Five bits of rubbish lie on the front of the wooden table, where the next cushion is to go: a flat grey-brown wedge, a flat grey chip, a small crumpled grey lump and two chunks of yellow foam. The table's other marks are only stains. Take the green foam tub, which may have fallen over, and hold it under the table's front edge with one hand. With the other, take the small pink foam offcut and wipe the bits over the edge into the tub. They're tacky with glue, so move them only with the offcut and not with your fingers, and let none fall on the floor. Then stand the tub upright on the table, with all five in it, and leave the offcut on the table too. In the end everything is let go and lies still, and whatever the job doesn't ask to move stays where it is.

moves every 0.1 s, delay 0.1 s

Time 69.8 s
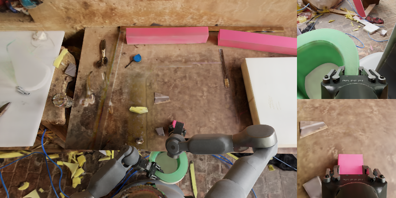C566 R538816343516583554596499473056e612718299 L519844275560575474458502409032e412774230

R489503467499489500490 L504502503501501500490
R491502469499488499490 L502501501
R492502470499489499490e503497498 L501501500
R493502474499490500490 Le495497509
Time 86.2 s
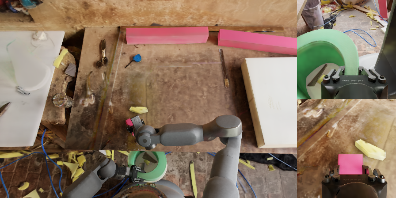C566 R473808347473583549587499549056e584729312 L494845275565576495489502401032e387758216

R502525496
R506514489e504513491
R510506481e510511489
R514502474
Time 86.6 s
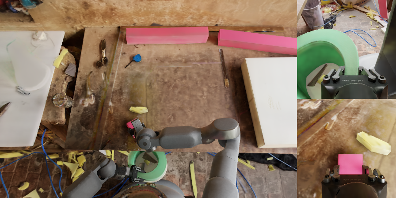C566 R474816345474583549587498549056e584733310 L494844275565575495489502401032e387758216

R515501472
R516502471
R515501472
R515501473
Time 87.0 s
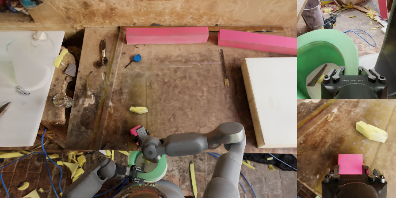C566 R480816335474583549587499549056e589735306 L494844275565575495489502401032e387758216

R514502474
R514502475
R514502475e513508486
R512502477e511508487
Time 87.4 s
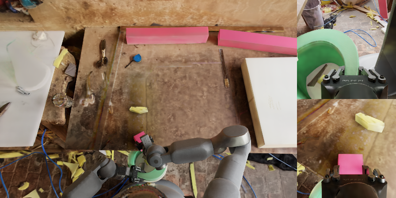C566 R485816325474583549587499549056e594736303 L494844275565575495489502401032e387758216

R510502479
R507494491
R504488499
R501483507
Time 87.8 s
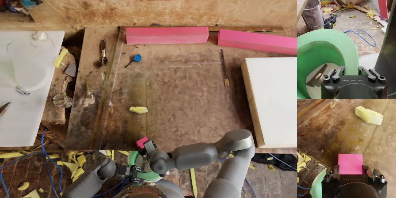C566 R488815319474584548587499549056e598737300 L494844275565575495489502401032e387758216

R500483508
R500486507
R500489506
R501491505
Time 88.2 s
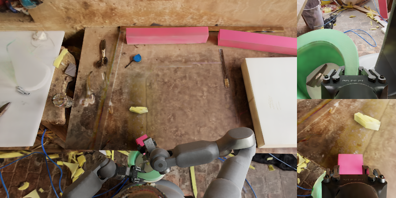C566 R488810321474584548587499550056e598734301 L494844275565575495489502401032e387758216

R501492504
R501492504
R501493504
R501493505
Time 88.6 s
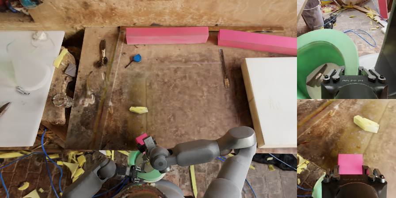C566 R488807322474584548587499550056e598733302 L494844275565575495489502401032e387758216

R501495504
R501497503
R502499501
R502499501
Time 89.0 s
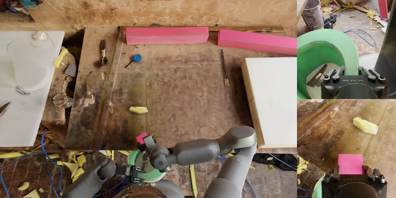C566 R488806322474584548587499549056e599733302 L494844275565575495489502401032e387758216

Re499496503
Re498497503
hold
hold
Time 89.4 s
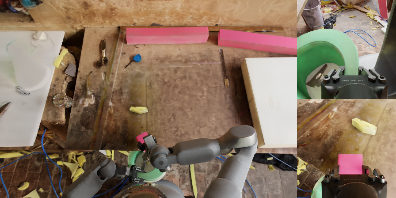C566 R489805323474584548587499549056e599732302 L494844275565575495489502401032e387758216

hold
R498500509500501500490
R496500520500502500490
R494498532501504500490
R494498536501504500490
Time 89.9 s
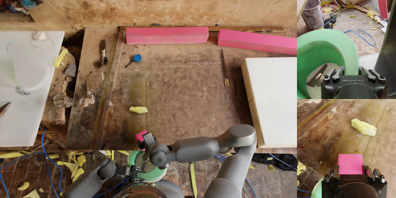C566 R488806327475584548588499548056e598731303 L494844275565575495489502401032e387758216

R493498537501504500490
R494497538501505500490
R494497537501505500490
R494497537501504500490
